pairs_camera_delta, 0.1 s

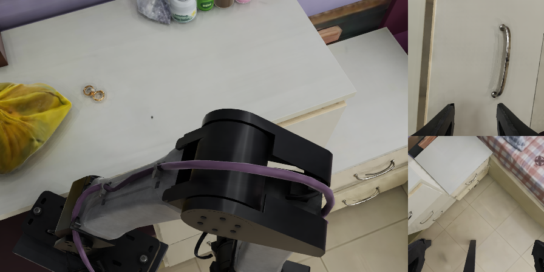R 412 -34 477, 18 3 98, 91 37 -18, 90. L 53 95 816, 5 -55 83, 30 80 52, 36. Camera 716, 1 -47 -88

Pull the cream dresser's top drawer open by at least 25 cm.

L: position x=+2 y=+12 z=+28 rotation rx=+7.1 ry=-1.8 rz=+4.9 grip=-1
